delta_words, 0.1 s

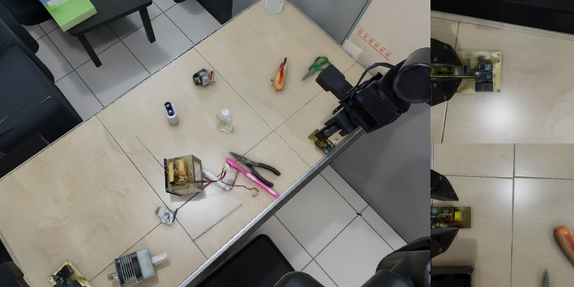R 312 827 324, -10 99 12, 76 0 65, 39. L -369 873 -99, -13 98 12, 68 0 73, 17. Camera 904, 0 95 33, 100 0 0

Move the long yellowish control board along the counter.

R right 0 tipaway 0 open 1 L left 2 up 13 away 5 tipaway 0 close 17
